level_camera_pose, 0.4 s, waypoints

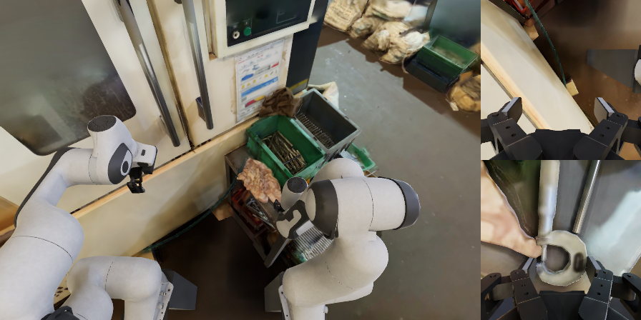R 228 1118 393, 6 100 2, 88 -5 -47, 58. L -344 823 422, 1 100 2, -2 2 -100, 85. Camera 1138, 1 85 53, 100 -1 0
R557779348506600502588495453058 L414706355501600502498502400085

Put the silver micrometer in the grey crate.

R561770349515599504586489450023
